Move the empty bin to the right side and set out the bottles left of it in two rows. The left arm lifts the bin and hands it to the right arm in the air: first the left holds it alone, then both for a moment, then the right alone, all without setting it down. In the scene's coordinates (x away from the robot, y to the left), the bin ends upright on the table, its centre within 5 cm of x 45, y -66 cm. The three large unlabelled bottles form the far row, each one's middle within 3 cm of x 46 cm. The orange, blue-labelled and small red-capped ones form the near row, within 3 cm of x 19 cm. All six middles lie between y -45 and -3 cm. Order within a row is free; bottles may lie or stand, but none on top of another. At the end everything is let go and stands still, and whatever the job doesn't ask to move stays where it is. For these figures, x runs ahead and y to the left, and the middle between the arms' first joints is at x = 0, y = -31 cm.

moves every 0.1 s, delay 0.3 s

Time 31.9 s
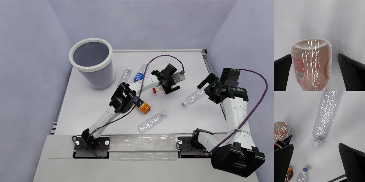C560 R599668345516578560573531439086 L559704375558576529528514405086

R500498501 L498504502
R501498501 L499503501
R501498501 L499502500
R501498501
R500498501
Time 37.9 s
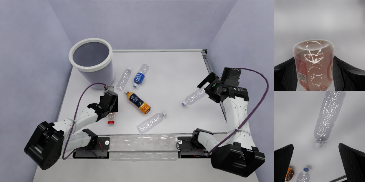C560 R599667346515578561574532440086 L457703338499577564600501500054

R500503501498501500500 L501500500500500500534
R500505503496503501500 L501500500500500500534
R500514507489507502500 L501500500500500500532
R499520509483511503500
R499529511477515500500 L500494500
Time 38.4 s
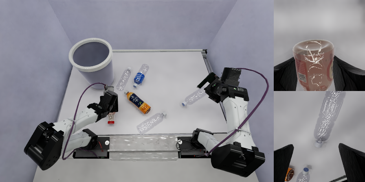C560 R599667346515578560573532440086 L457703338499577564600501500083

R500534509473518498500 L500488500
R501532505475518495500 L500469500
R503528501478517493500 L500452501
R505519496484514492500 L499432507502499499500
R506512494488511492500 L495425508502498499500
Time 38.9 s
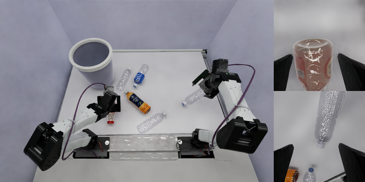C560 R596678354517592536565517426086 L457702337499577564600501501086

R507506492492508493500 L487426511504496499500
R507503491495505494500 L481430514505494499500
R506501491496504495500 L476432516508493499500
R505501492497502496500 L474431517510494498500
R505501492497502496500 L470429517511493499500
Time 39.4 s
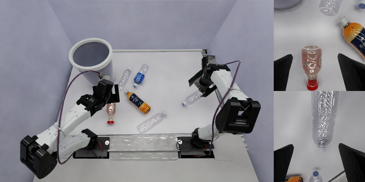C560 R596683355524595522557504418086 L457672345501568573600493506086

R504501493497501496500 L468428517512493500500
R504501493497501497500 L464431519510493502500
R502501494497501498500 L460436521508492503500
R502501496 L453449528502491506500
R501501498 L449459532498490507500
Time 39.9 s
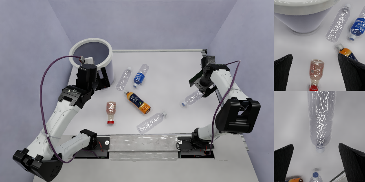C560 R597683354527594520555501417086 L445643353491553584597487519086

L447477536493491508500
L447491536489492507500
L455502530488495506500
L463507524489497504500
L476506514492500503500
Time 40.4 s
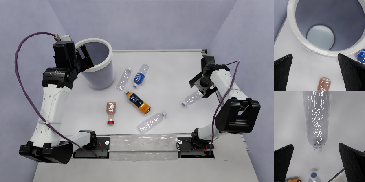C560 R597683353529594518555499416086 L423627368470550581592493539086

L484502509494501502500
L493497504497502501500
L498496503498503500500
L500497501499503500500
L501497501499503500500
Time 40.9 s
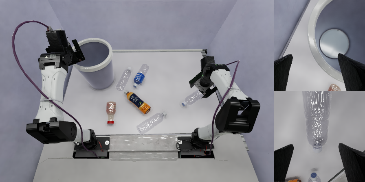C560 R597683353529594517555499416086 L412630375463557573589500545086

L501497501499503500500
L501497501499503500500
L500498501
hold
hold
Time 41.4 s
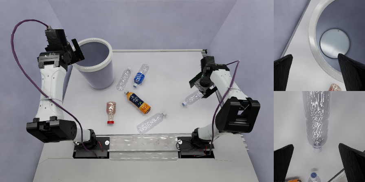C560 R597683353529594517555499416086 L412630375464557574590500544086

hold
hold
hold
hold
R500504506504500500500
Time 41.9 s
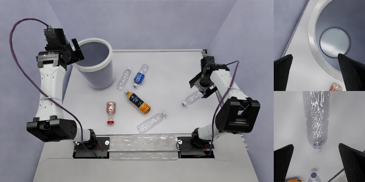C560 R597683353529594517555499416086 L412630375465558574591501542086

R500508512507501500500
R499522510506502500500
R497536504504502500500
R496547497
R497550497500501500500
R498546497499500500500
R500542497499500500500
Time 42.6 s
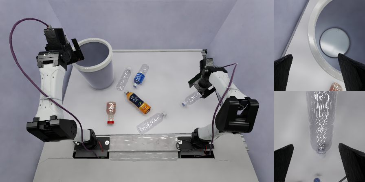C560 R597692354529594520553502415086 L412630375465558574591501542086

R499532496499500500500
R499524495
R499515497
R499510496
R499507496
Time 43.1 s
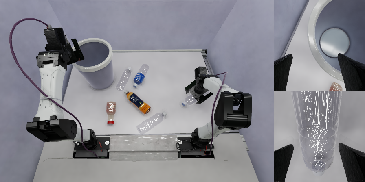C560 R597704352528594517553500415086 L412630375465558574591501542086

R499507494
R498507493
R498507493
R498506493
R499504496
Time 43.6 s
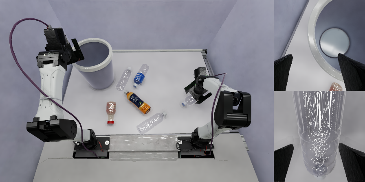C560 R597705353528594519553501415086 L412630375465558574591501542086

hold
hold
hold
hold
hold
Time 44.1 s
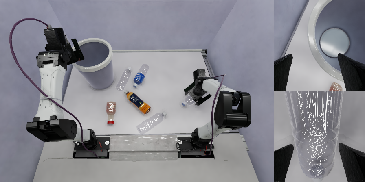C560 R596707351528594518553500415086 L412630375465558574591501542086

hold
R501499500499500500460
R501499500499500500460
R501499500499500500460
R501498500500500500460
R501491500499500500460
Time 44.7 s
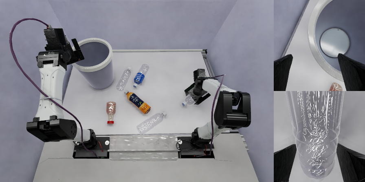C560 R596707352528594518553500415064 L412630375465558574591501542086

R500484500500500500460
R496463503500498500490
R492443508501496500490
R473436521502487500490
R455439529502478500490
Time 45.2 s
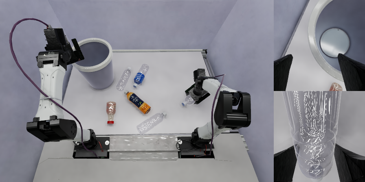C560 R596706351528595516553498415064 L412630375465558574591501542086

R439460532499469499490
R434479533496465499490
R434495534494464498490
R434498537495463499490
R432496541497463500490
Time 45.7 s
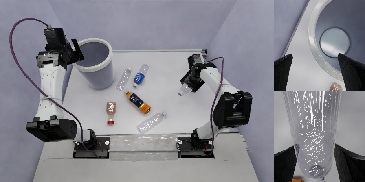C560 R578685366523593529573503432064 L412630375465558574591501542086

R431496544498462501490
R432505542498462501490
R435514539498462501490
R450529526497469500490
R464539518498476500490
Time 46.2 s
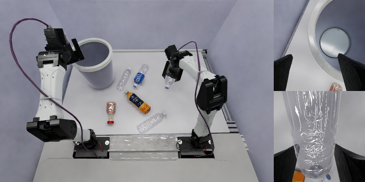C560 R551686384510594534596500470064 L412630375465558574591501542086

R481539509499485501490
R488535509502490503490
R493526508503494503490
R493519508503496503490
R493509509503497504490
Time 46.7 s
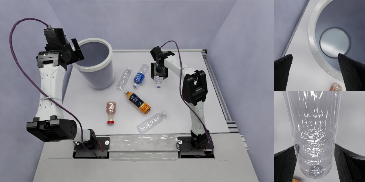C560 R538701390504595531600497496064 L412630375465558574591501542086

R494505508502497503490
R495504505501497503490
R496503503501497502490
R496503503501497502490
R496502503501497502490
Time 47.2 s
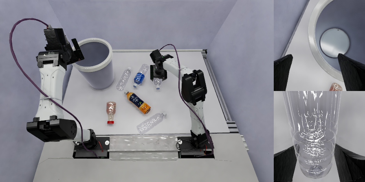C560 R538705391503595532600498498064 L412630375465558574591501542086

R497502502500498502490
R498502501
R499502500
hold
hold
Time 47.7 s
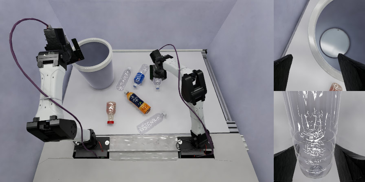C560 R537705392500594533600500500064 L412630375465558574591501542086

hold
hold
R500500499500500500523 L498504504500500500481
R500500499500500500523 L495508507500500500481
R500499499500500500522 L489519516500500500486
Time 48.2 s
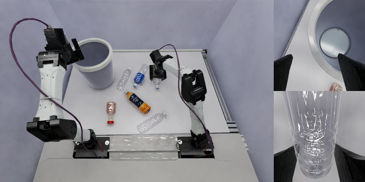C560 R536706392500594533600500500064 L412630375465558574591501542086

L484531523
R500491500 L482544530497501499500
R500485500 L482550533496502499500
R500465500 L485544531497503499500
R500445500 L488536527499503500500
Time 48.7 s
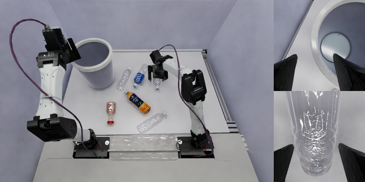C560 R536706391500595533600500500086 L407633379462556574589500545068

R506423497503499502500 L492526520500503500500
R514413489504499503500 L496521515500503500500
R528412473505498504500 L498517509499503499500
R537404467509498506500 L500516506498503499500
R543404459514497507500 L501517503497503499500
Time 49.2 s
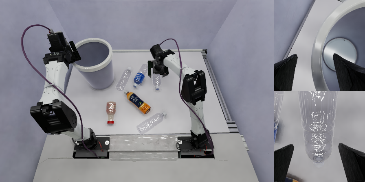C560 R536693392498594534600501501086 L402643388462556574589501545068

R545414451516496507500 L502517501496503499500
R543434445516494506500 L502518501495503499500
R539446447517494506500 L502519500495502498500
R531460456516494506500 L502517500496502498500
R525467464516494505500 L501513499497501499500
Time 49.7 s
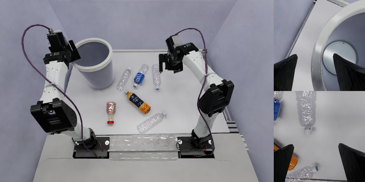C560 R551662376491588546600508504086 L401643390462554575590500544068

R515477477514495504500 L501504499
R509484486511496503500
R504488496508497502500 L500497500
R502490502506498502500 L500497500
R501491503505499501500 L500497500
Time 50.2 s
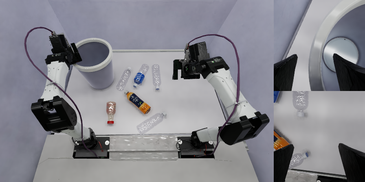C560 R561653359484580557599511511086 L402648390464558573590501543068

R501491503504500501500 L500497500
R501491502504500501500 L500497500
R501491502504500501500 L500498500
R501491502504500501500 L500498500
R501492502504500501500 L500498500
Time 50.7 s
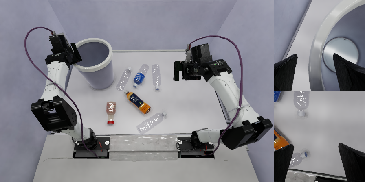C560 R561652360484580558599511513086 L402648390464558573590501543068

R500494501 L500498500
R500497501
hold
hold
hold
L500498500
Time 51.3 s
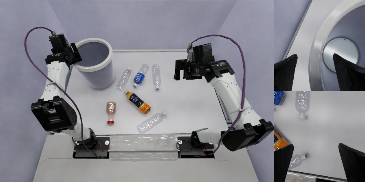C560 R562650360483577562598511513086 L402648390464558573590501543068

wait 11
L500498500500500500460
L501498500500500500460
L500499500500500500460
L500499500500500500471
L500499500500500500476
L500499499500500500481
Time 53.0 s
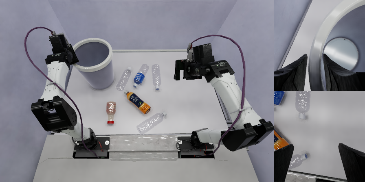C560 R562650360483577561598511513086 L402648390465558574591501542025

L500499500500500500481
L500499500500500500481
hold
hold
hold
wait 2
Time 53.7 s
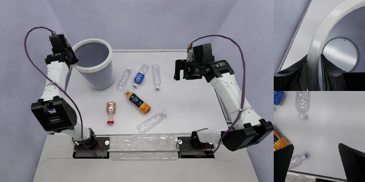C560 R562650360483577561598511513086 L402647390465558574591501542020

hold
L500494500
L500489500
L500473501
L500459503
R498494500501500500500 L510443504503501499490
R496489500503500500500 L520435502504503498490
R492472500508499499500 L542445494503508498490
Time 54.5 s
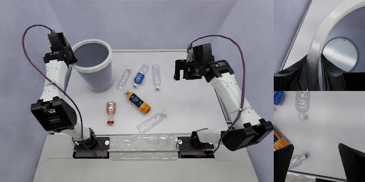C560 R562650360483577561598511513086 L401643388464560571591504542020

R488456500513499499500 L562461489501512497490
R483433497519499500500 L578484485498516496490
R483419493523500500500 L583492481497517496490
R484413486524502501500 L581490479501516496490
R485411481524504502500 L578483478505514496490
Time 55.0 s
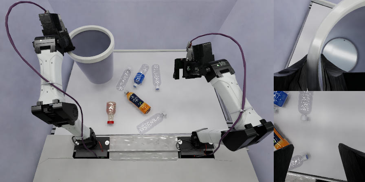C560 R558643361481572566598510517086 L415623387472558577595505531020

R483419480521505501500 L577480479507513495490
R481428482518506500500 L576485481506513494490
R480449488513507498500 L574492483504512494490
R480470495508509496500 L573495485503512495490
R488488499504509496500 L566494487503510495490
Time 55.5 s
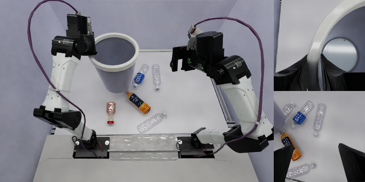C560 R546611356475549583597506525086 L447620379492560580600506505020

R495491499503509497500 L560492491504509494490
R505491498503508499500 L549491496504506494490
R508487496503507501500 L541492500504504494490
R508488496503505501500 L530494503503501494490
R507489496503505501500 L523494504503500494490
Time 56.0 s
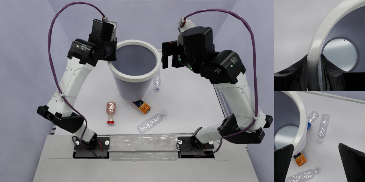C560 R537606356480546587597500523086 L472620371509561579599506485020

R505491496502504501500 L515494505503498494490
R504492496502504501500 L511493505503498494490
R504493497502503502500 L510493505503498494490
R504496499 L510493505503498494490
R503498499 L511494506503498494490
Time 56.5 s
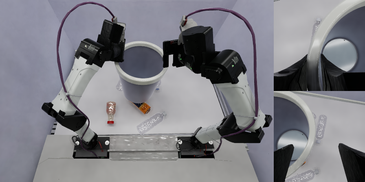C560 R538604355482544588598499520086 L478620370511561579598506481020

R502499499 L511495506503498494490
R501499499 L510495506503498494490
R501499499 L508494505504499495490
L505493505504499496490
L503494505503500497490
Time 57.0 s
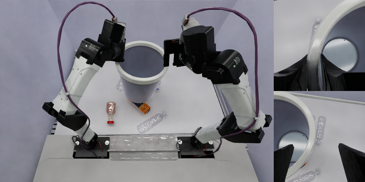C560 R539603356484543589598500518086 L479620370511561578598504483020

L501497503
hold
hold
R499502500
R498501501 L499501499
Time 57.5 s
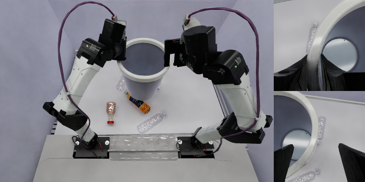C560 R539603355484543589598500518086 L481618372513558581599501484020

L499502499
L499501498
R498499500 L499501499
R498499500 L499501498
R499499500 L499501498
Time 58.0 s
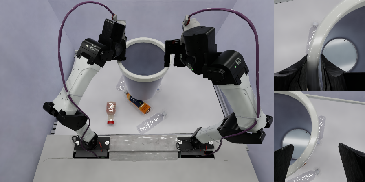C560 R539603355484543589598500518086 L481618372513558581599501483020

R499499501 L499501498
L499501499
L499501499
L499501499
L500501498
R498503504498499500481
R497507508497499499481
R495517517494499499487
R493527528492500498500
R491534534490500497500
R488538536489499497500
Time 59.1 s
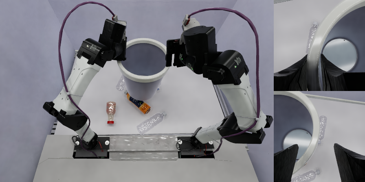C560 R539604356483544588598501519067 L481619372513558580599501483020

R488536532489498497500
R490531528491498497500
R493521519494498498500
R495511513496498499500
R498503508
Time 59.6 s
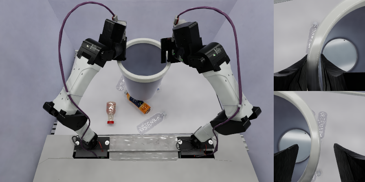C560 R536617368486556582599501517067 L481619372513558580599501483020

R500500506
R501501504
R501502504
R501502504
R502503504
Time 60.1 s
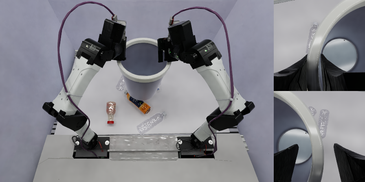C560 R534619371484558580598502518067 L481618372513558581599501483020

R502504503
R502503501
hold
hold
R501501498
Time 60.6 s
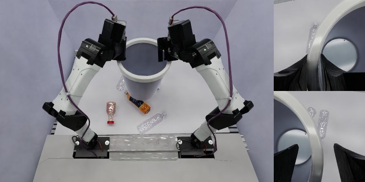C560 R535620372485558580598501518067 L481618372513558581599501483020

R501501498
hold
hold
hold
R500500500501500500460
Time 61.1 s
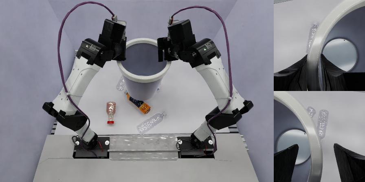C560 R535620372485559580598501518067 L481618371513558580599501483020

R500499500501500500460
R499500500501500500460
R500500500501500500471
R500500500501500500476
R500501499500499499479
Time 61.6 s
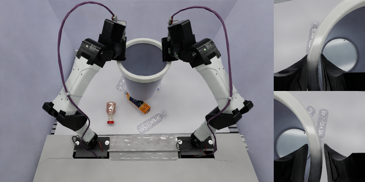C560 R535620372485559579598500518024 L481618371513558580599501483020

R500501498500498499480
R501500498500498499480
R501500497
R501499497
R501499497
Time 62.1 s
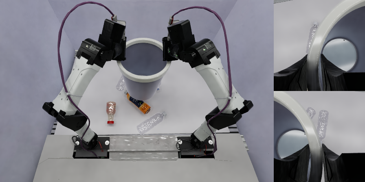C560 R535620373485558580599502517021 L480618372512558581599501484020

R502499497
R502499497
R502499497
R502499497
R502499497
R501499497
R501500498
R501500498
R501500498
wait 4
L500500501500500501540
L500500501500500501540
R498501499 L498500501501499502540
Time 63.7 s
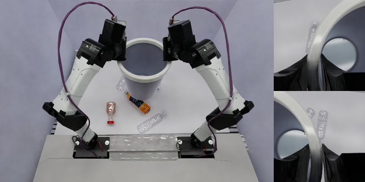C560 R535619372486557581599501517021 L481618371513558580599500484020

R494493505502506508490 L493502500500497503531
R490484512507509513490 L491499495500496503527
R490482514508510514490 L490496491501495503517
R490482514507509514490 L489483477504496502500
R491483513507509513490 L487471466507496501500
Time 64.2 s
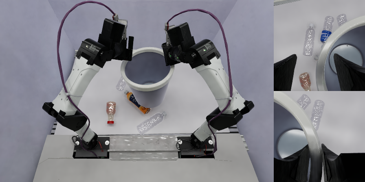C560 R538624368487566574596490527020 L483617372518556581598498480085

R493486511506508511490 L489460449509499499500
R494491509504506509490 L489455440511501498500
R501497507502505506490 L497462432509508494500
R507501505500504503490 L505473428506515492500
R521504505499505501490 L513491427502523492500
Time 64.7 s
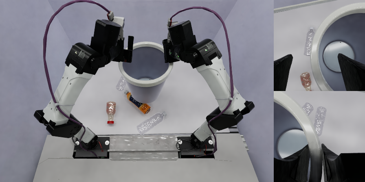C560 R536620371485559579598497520020 L482603358522544587597498476086

R535507506498506500490 L521508428499529493500
R555510508498509499490 L540532441494532499500
R566509506498509499490 L556545451491532504500
R572505504500508500490 L568561469488527511500
R573503505501507500490 L571572480486523516500
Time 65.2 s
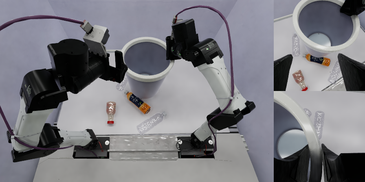C560 R544621375491559581599500510020 L483592327555529579583488446086

R571505506500506500490 L567582489485518520500
R568507508499505500490 L561585492485515522500
R566510510499504500490 L553588492485512522500
R565513509498504500490 L546586492486510522500
R564516510498504500490 L539590492486508523500
